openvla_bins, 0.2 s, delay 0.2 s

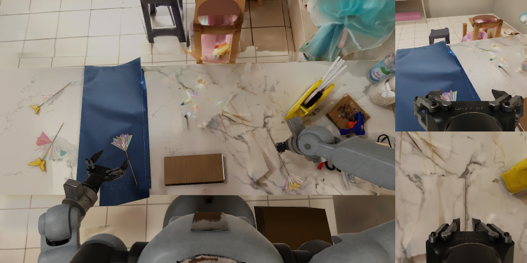R 333 57 1009, -2 9 100, 93 -35 5, 24. L -299 81 903, 25 -59 77, 96 24 -13, 102. Camera 1055, -4 -25 -97

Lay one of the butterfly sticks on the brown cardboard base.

128 129 132 128 128 128 59 128 128 128 128 128 128 255
